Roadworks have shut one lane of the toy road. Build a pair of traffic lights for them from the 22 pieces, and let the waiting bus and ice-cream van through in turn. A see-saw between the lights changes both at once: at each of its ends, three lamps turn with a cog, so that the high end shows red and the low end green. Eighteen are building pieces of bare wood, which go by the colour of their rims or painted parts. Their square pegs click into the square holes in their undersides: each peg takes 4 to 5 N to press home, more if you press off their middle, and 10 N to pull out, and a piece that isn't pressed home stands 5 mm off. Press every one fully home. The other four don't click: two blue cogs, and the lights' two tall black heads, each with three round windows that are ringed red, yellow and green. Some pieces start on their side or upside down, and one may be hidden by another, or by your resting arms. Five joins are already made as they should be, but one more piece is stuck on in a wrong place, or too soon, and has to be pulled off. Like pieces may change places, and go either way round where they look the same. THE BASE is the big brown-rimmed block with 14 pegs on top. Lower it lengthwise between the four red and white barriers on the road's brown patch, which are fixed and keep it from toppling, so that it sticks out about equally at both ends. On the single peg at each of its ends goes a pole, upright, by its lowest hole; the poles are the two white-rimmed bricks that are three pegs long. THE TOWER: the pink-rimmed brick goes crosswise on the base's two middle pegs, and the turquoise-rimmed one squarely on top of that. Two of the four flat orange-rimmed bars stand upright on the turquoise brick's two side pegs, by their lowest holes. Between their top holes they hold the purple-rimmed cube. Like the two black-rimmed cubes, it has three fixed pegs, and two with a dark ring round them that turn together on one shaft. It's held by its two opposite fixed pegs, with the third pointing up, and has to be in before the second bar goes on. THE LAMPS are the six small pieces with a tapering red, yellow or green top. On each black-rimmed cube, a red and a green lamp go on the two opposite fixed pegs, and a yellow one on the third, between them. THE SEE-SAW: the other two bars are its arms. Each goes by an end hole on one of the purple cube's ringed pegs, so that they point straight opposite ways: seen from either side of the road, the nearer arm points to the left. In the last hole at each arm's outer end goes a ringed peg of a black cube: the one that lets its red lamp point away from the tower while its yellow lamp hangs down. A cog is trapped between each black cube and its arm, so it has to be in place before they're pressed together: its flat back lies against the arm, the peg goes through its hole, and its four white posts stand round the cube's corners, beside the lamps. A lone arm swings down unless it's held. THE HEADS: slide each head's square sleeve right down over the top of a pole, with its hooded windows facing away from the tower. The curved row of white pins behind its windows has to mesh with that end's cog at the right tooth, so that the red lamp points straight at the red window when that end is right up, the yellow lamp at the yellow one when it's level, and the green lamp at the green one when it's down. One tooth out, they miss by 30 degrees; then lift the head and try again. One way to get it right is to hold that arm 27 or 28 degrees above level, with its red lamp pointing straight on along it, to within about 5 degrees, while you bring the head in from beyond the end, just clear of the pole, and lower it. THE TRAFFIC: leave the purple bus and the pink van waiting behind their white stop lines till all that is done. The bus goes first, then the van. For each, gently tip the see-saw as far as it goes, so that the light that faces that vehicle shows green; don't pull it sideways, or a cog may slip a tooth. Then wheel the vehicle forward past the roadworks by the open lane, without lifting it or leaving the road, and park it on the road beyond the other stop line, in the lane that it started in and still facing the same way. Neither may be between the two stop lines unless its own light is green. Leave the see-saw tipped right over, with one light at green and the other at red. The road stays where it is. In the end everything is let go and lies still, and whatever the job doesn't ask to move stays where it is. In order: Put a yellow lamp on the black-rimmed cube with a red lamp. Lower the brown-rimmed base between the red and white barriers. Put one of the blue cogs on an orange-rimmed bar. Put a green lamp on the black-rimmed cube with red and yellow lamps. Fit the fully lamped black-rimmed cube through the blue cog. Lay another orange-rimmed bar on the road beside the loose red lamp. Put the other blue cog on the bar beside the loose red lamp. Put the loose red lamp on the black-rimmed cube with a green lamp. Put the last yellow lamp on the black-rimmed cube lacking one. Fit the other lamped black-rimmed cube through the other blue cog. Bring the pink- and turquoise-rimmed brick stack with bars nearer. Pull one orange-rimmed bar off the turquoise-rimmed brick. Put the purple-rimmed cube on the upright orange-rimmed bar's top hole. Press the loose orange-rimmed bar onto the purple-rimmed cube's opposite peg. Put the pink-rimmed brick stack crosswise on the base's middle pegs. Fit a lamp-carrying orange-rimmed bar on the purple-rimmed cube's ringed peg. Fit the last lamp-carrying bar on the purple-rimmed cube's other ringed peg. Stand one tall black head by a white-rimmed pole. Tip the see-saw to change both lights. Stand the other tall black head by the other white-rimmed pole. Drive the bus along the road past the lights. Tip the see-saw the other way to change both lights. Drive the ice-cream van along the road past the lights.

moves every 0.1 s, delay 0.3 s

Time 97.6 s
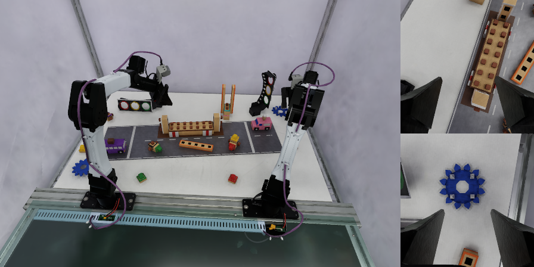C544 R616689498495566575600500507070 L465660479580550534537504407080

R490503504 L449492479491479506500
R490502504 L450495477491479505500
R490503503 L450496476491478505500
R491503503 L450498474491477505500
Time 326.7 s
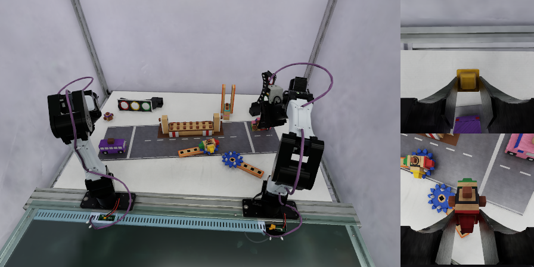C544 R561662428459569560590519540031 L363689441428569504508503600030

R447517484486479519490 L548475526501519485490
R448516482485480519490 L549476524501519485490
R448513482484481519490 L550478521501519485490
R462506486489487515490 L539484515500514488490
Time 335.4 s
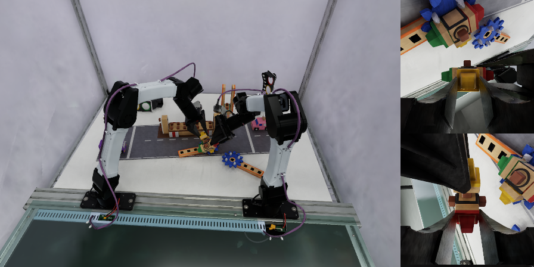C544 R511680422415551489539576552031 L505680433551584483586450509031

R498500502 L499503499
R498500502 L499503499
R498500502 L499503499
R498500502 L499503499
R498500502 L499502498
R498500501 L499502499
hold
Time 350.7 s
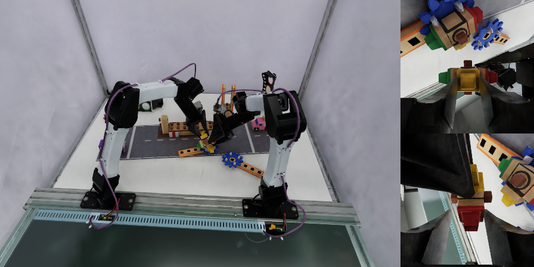C544 R510679423414550490540579547048 L506680433551584482586450509031

R502493510505500501500 L497500493497500502490
R508488513505500501500 L497500493497500502490
R513483516506499501500 L497500493497501501490
R517478521509499502500 L497500493497501501490
R517477522510498503500 L497500493497501501490
R511483518513495503539 L496501493498503501490
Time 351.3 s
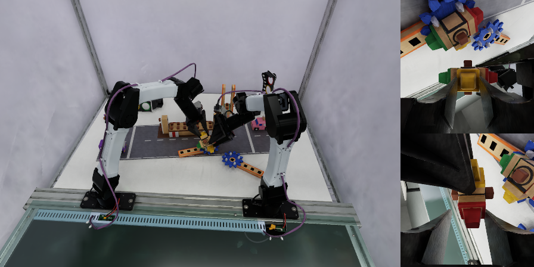C544 R511679422414550489541580545048 L506680433551584483586450509031

R506487515515493504539 L495502493500505501490
R497491514521490505528 L491506492504510500490
R492492516526488506500 L487509492508515499490
R489491519530487507500 L481510492511519498490
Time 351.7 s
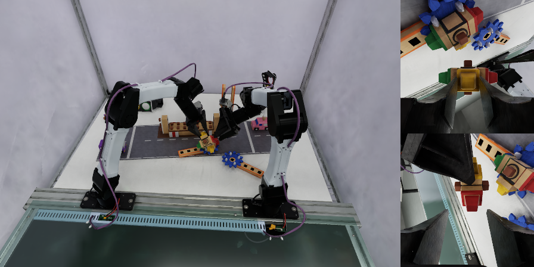C544 R516674425414551492541577548058 L506680433551584483586450509031

R486489520533486507500 L477509492513522497490
R483487520535485508500 L474499494514524493490
R482486520537485508500 L473492495515524490490
R482485520537486509500 L473488494514525488490
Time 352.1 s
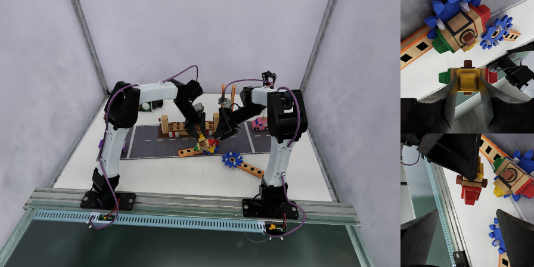C544 R517674426414551491535570562087 L503684432549585481586449495031

R482485520537486509500 L475486491513525487490
R481487518536486509500 L478486489512526486490
R480489517535485509500 L479487487512526485490
R480489517535485509500 L479488486512526484490
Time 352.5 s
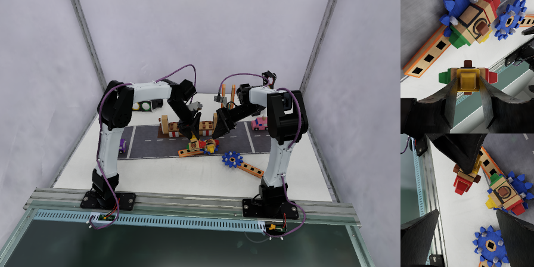C544 R514673428414550493524553581087 L495683433551585483579447471031

R480488517536485509500 L480488486512525484490
R479487517536486510500 L482487487512525484490
R479486516536486510500 L483487487513524483490
R478485516537486510500 L484489486513524483490
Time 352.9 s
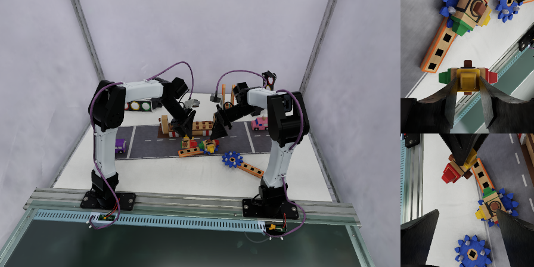C544 R510673430413548494512533594087 L488680432556581482565444449031

R478485517537486510500 L483490484513523483490
R477485516537486510500 L486489485514523483490
R477484516536486510500 L487489486515523483490
R477484515536486510500 L489489486515522483490
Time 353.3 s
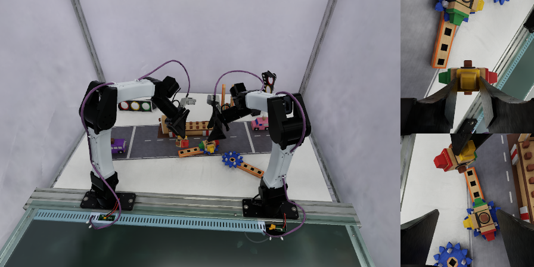C544 R507673431411546495501513599087 L483678431561577482549445432031

R477484514537486511500 L489490486515522483490
R477484513537486511500 L490491485515521483490
R476483512537486511500 L490491485516520482490
R476482511537486511500 L491491484516520482490
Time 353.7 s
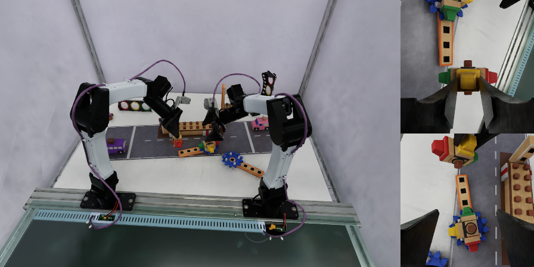C544 R502674433410543496489485598087 L478675430568571482525454415031

R476482510537486512500 L493490485517519482490
R477482508537487512500 L495489486518519482490
R477481507537487512500 L495490486517518482490
R477480505538487512500 L496491486517517482490
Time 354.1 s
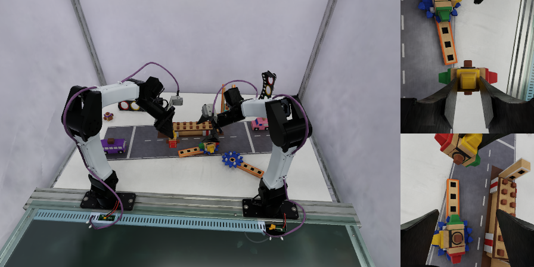C544 R498675434408539496480461590087 L473673429573566482506468406031

R477479505539487513500 L497491487517517483490
R478479502538488513500 L499492486513514485490
R479479501538488513500 L501493487510512487490
R479477499538488513500 L503495487504509490490
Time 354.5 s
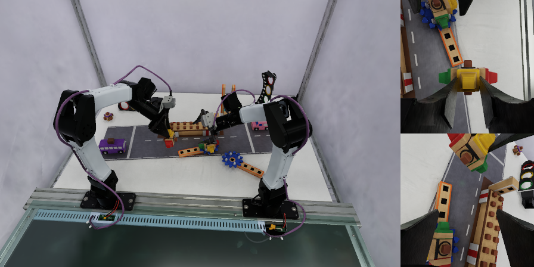C544 R494676433406535495474440575087 L470671428579560483489487402031

R480476498538488514500 L503497488500506492490
R481476496538488514500 L504498488498505494490
R482476493538489514500 L503499488496503494490
R482475492537489514500 L503499487495503495490
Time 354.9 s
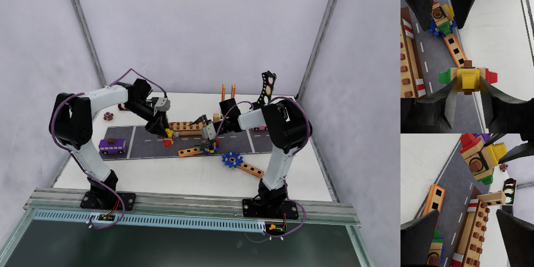C544 R490676431405531494471424558087 L469669428581556484480500402031

R482475492535490513500 L503499487495502495490
R484474497529493512500 L503499487495502495490
R484476500524495510500 L503499487495502495490
R485479501519496509500 L503499488495502495490
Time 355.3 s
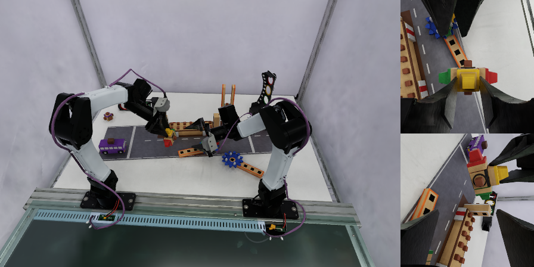C544 R487676427404525492473409531087 L469669428582555483478503402031

R484483501516497507500 L503499488495502495490
R485486502513498506500 L503499488495502495490
R485490503511499505500 L503499488495502495490
R485493505509500504500 L503499488495502495490
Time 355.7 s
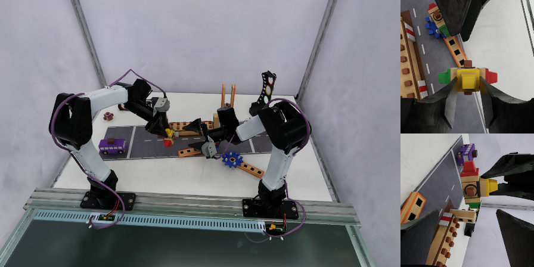C544 R484673425403521490477404515087 L469669428582555483478503402031

R487494506508501503500 L503499488495502496490
R490494508507502503500 L502498489496502496490
R493493509507502503500 L502497493497502497490
R494493510506503503500 L501498494498501498490
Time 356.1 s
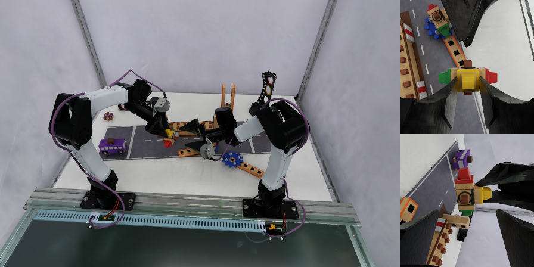C544 R481672423403519488479403510087 L470669427582554482478502403031

R494494509506502502500 L501498494497501498490
R494494509506502502500 L501499494497501499490
R495494509505502502500 L501499494497501499490
R495494509505502502500 L500499494497501499490
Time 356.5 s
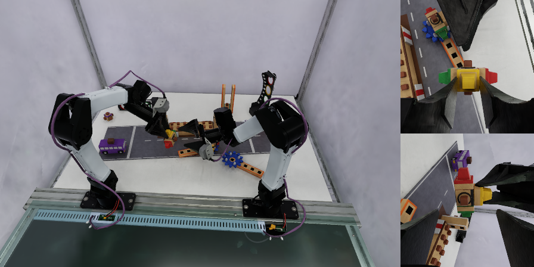C544 R480672423403519488480402509087 L470669426583552481477501403031

R495494509505502502500 L500499494497501499490
R494494509505502502500 L500499494497501499490
R494494509505502502500 L500499494497501499490
R495494508505502502500 L500499495497501499490
R495492508506502502500 L501499495
R495491508506502503500 L501499497
R495492507506502503500 L501500498
R495492507505502503500
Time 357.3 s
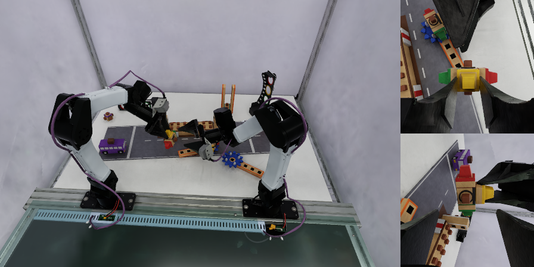C544 R480673423403519488480403509087 L470669425583552480476500403031

R495493506505502502500
R495494506504501502500
R496495505503501501500
R496495505503501501500
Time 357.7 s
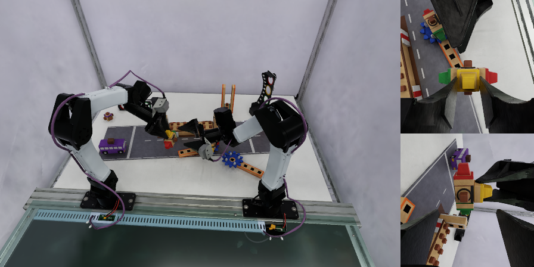C544 R480672424402519489480402507087 L470668425583551480476500403031

R496495505503501501500
R495495505503501501500
R495495505504501502500
R496495505504501502500
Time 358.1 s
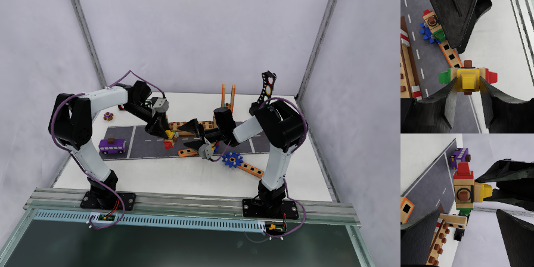C544 R480672424402519489480402507087 L470668425583551479476500403031

R496495505504501502500
R496495505503501501500
R491495505503501501500
R486496504503501502500
R481496504503502502500
R479495505504502502500
R479491507504503503500
R478488509505503503500
R482486512505503504500
R482484512506503504500
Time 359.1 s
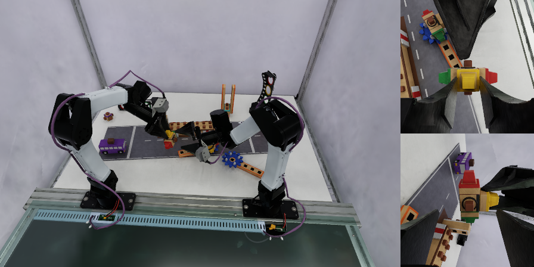C544 R476675421403520487479403509087 L470668425584551479476499403031

R483483513506503505500
R482484511506503505500
R481484511505503505500
R482484511505503505500
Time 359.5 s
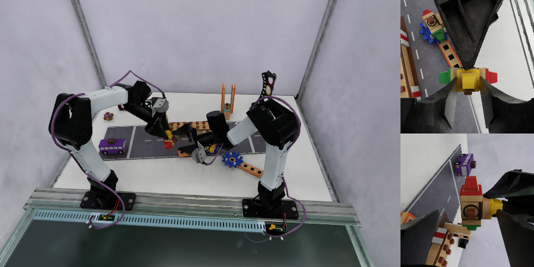C544 R473676421403521488478403509087 L470668425583551479476499403031

R480484510505503505500
R481483510505503504500
R482482510506502504500 L502498500
R484481509506502505500 L504497499501501497490
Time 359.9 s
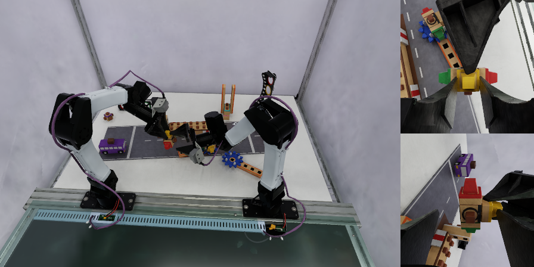C544 R471676421403521488478403509087 L469669425583551479477498403031

R485481509506501505500 L505496499501501497490
R485481509506501505500 L505496499501501497490
R485481508506501505500 L505496499501502497490
R485481508506501505500 L505496499501501497490
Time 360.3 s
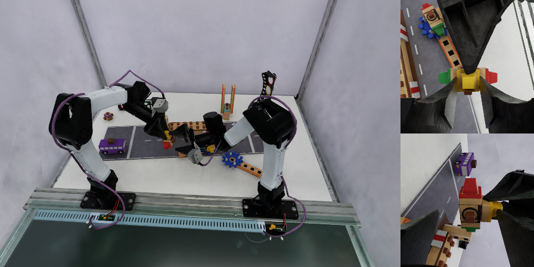C544 R470677421403521489478403510087 L468669425583553480478498402031

R485481508506501505500 L505496499501501497490
R485481509506501505500 L505496499501501497490
R483480509506501506500 L505496499501502497490
R481479510506501507500 L505496499501502497490
R479477511507501507500 L505496499501502497490
R478475512507501508500 L506496498501502497490
R478473512508501508500 L507495498501502496490
R477471512508501509500 L508494497501502495490
R476469512509501510500 L509493496501503495490
R475467512509500511500 L510492495501503494490
